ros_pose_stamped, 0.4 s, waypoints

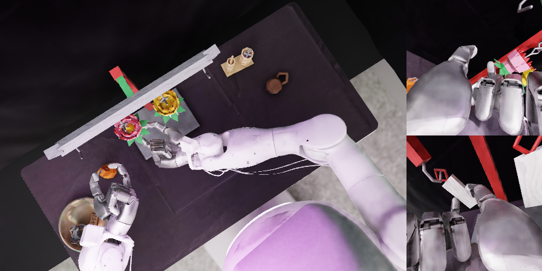R 554 115 168, 92 23 32, 15 -96 25, 22, tips -49 -78 194, -47 -110 195, -27 -77 97, -7 -80 91, 11 -88 81. L 501 252 292, 97 -10 21, -10 -99 0, 34, tips -50 74 194, -49 116 194, -27 77 97, -6 80 92, 12 87 83. Camera 379 24 1045, 6 -5 -100, -58 -81 0
right_pose: {position: {x: 0.5543, y: 0.1150, z: 0.1677}, orientation: {x: 0.563, y: 0.146, z: 0.814, w: 0.010}}
right_gripper: {position: 0.0221}
right_thumb: {thumb_x: -0.0490, thumb_y: -0.0783, thumb_z: 0.1943}
right_index: {index_x: -0.0468, index_y: -0.1103, index_z: 0.1954}
right_middle: {middle_x: -0.0270, middle_y: -0.0773, middle_z: 0.0966}
right_ring: {ring_x: -0.0066, ring_y: -0.0799, ring_z: 0.0908}
right_little: {little_x: 0.0111, little_y: -0.0878, little_z: 0.0809}
left_pose: {position: {x: 0.5013, y: 0.2520, z: 0.2918}, orientation: {x: 0.628, y: -0.033, z: 0.776, w: 0.038}}
left_gripper: {position: 0.0337}
left_thumb: {thumb_x: -0.0499, thumb_y: 0.0736, thumb_z: 0.1941}
left_index: {index_x: -0.0486, index_y: 0.1156, index_z: 0.1943}
left_middle: {middle_x: -0.0272, middle_y: 0.0771, middle_z: 0.0971}
left_ring: {ring_x: -0.0064, ring_y: 0.0803, ring_z: 0.0923}
left_little: {little_x: 0.0120, little_y: 0.0874, little_z: 0.0832}

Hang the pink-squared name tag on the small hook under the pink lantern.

right_pose: {position: {x: 0.5498, y: 0.1150, z: 0.1648}, orientation: {x: 0.561, y: 0.146, z: 0.815, w: 0.011}}
right_gripper: {position: 0.0034}
right_thumb: {thumb_x: -0.0491, thumb_y: -0.0782, thumb_z: 0.1944}
right_middle: {middle_x: -0.0271, middle_y: -0.0773, middle_z: 0.0965}
left_gripper: {position: 0.0361}
left_thumb: {thumb_x: -0.0498, thumb_y: 0.0739, thumb_z: 0.1941}
left_index: {index_x: -0.0483, index_y: 0.1148, index_z: 0.1941}
left_ring: {ring_x: -0.0065, ring_y: 0.0803, ring_z: 0.0922}
